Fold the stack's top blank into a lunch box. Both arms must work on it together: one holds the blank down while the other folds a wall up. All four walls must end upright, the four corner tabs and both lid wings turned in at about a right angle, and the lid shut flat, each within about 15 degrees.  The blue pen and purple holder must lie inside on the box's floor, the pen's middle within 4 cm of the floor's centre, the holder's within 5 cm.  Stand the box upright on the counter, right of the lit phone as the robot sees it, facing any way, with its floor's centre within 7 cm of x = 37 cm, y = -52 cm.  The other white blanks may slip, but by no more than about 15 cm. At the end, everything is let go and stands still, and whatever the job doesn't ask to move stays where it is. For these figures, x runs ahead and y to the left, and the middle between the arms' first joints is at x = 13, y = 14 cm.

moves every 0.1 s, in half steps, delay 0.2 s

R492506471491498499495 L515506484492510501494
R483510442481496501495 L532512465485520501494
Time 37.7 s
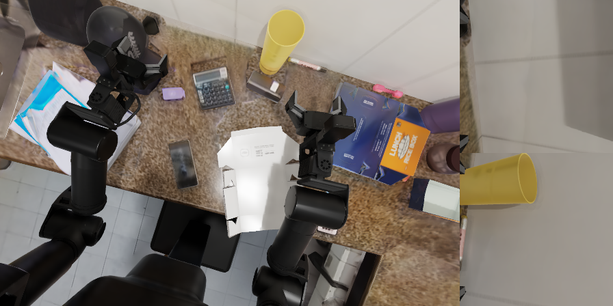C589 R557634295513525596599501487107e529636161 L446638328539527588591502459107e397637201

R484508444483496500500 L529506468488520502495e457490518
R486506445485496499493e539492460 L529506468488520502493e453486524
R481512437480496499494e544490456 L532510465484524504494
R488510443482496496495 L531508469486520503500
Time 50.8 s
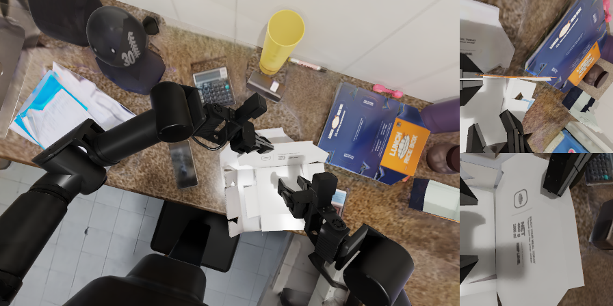C589 R547658231483586548599513511056e582590131 L530653254581551470501447415003e411618241

R581494517500504511500
R553496510500502506500
R552498509499502509500
R560498512497500516500
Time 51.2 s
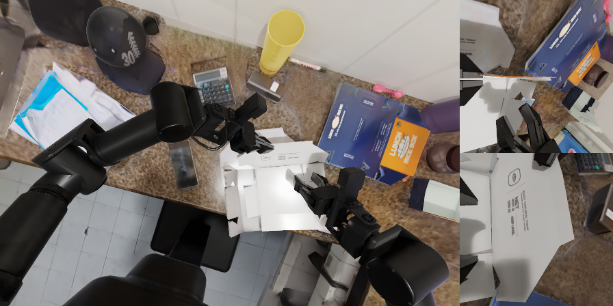C589 R558657233477585548597521510056e583586131 L530653254581551470501447415003e411618241

R575496517497502516500
R562514518498502507500
R552534519e508502527
R529554515e498526524
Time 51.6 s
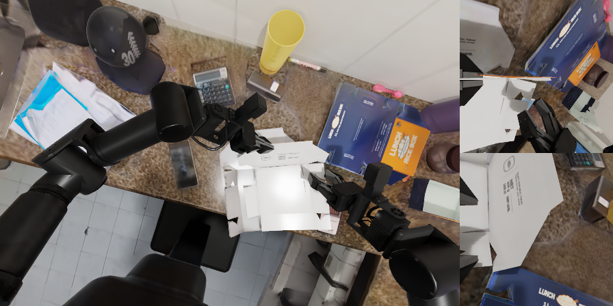C589 R569657236468582547595531510056e585583135 L530653254581551470501447415003e411618241

R513560519
R478530510
R452494503
R464484500
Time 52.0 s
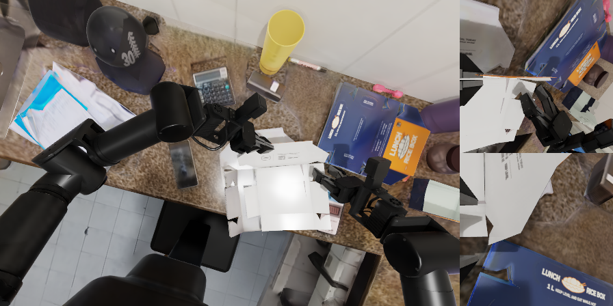C589 R574667238469583546595530509056e586586139 L530653254581551470501447415003e411618241

R475486496
R477480496
R471478496
R475486494
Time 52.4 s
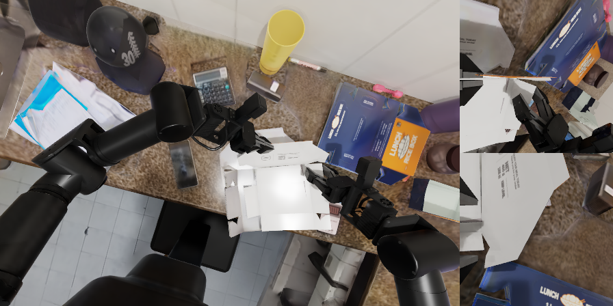C589 R568664238469583547595531509056e585586138 L530653254581551470501447415003e411618241

R477492496
R487494498
R487498498
R487502498
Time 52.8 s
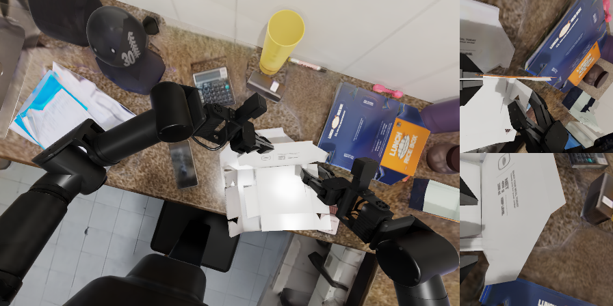C589 R563661238469583547595530510056e585585137 L530653254581551470501447415003e411618241

R482504498
R482504498
R482504496
R487502498
